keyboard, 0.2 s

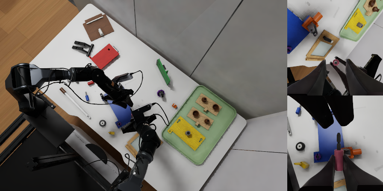R -47 1031 121, -34 81 48, 90 13 42, 13. L -77 1004 179, 56 69 -46, 79 -60 6, 33. Camera 1191, 0 98 22, 100 0 0

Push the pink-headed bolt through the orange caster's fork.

R> d10 f16 s11 k5 q1 l1 x13 L> a10 f10 w23 i8 e1 z26
